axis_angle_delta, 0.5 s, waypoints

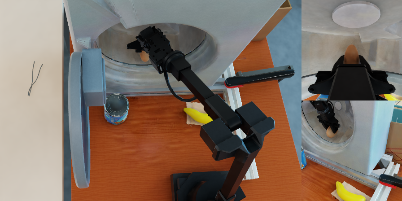R 398 147 133, 41 1 -91, 2 -100 0, 28. Camera 3 250 817, 34 -15 -93, -6 -99 14

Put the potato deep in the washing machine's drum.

position: 0.4 0.1 -0.6; rotation: 0.44 -0.72 -0.54 0.6; gripper: 5.6
